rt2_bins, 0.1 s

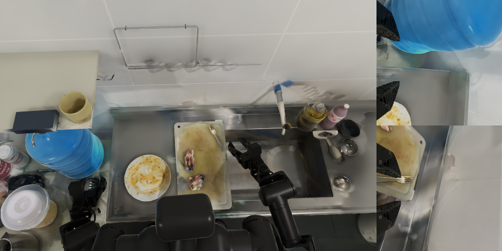R 458 -262 305, 82 30 -49, 33 -94 -1, 41. L 313 411 296, 78 5 -62, 7 -100 0, 68. Camera 35 -14 1513, 39 -2 -92, -5 -100 0

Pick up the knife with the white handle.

0 129 129 126 128 128 128 146 123 131 124 128 130 130 73
